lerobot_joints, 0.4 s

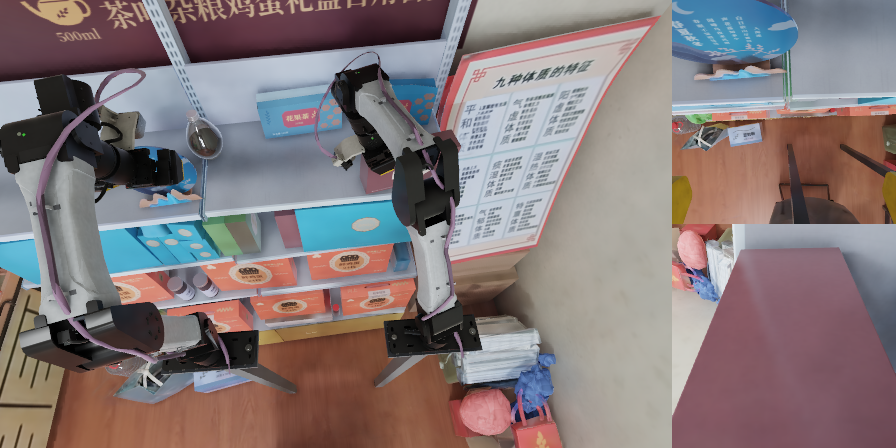R joints 19 124 119 -89 19 -82, 398 -173 402, 4 -34 -94, 98 19 -2, 51. L joints 13 77 97 -84 6 10, 274 299 556, 44 0 -90, 4 -100 2, 94. Camera -141 -37 1093, 47 -2 -88, -7 -100 -2
{"right_j1.pos": 18.8, "right_j2.pos": 124.0, "right_j3.pos": 118.8, "right_j4.pos": -88.8, "right_j5.pos": 19.4, "right_j6.pos": -81.9, "right_grip.pos": 55, "left_j1.pos": 13.1, "left_j2.pos": 77.5, "left_j3.pos": 97.0, "left_j4.pos": -83.7, "left_j5.pos": 5.7, "left_j6.pos": 9.7, "left_grip.pos": 100}

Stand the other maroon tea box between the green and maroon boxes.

{"right_j1.pos": 18.9, "right_j2.pos": 122.7, "right_j3.pos": 120.5, "right_j4.pos": -90.6, "right_j5.pos": 20.1, "right_j6.pos": -81.7, "right_grip.pos": 11, "left_j1.pos": 13.1, "left_j2.pos": 77.5, "left_j3.pos": 97.0, "left_j4.pos": -83.7, "left_j5.pos": 5.7, "left_j6.pos": 9.7, "left_grip.pos": 100}
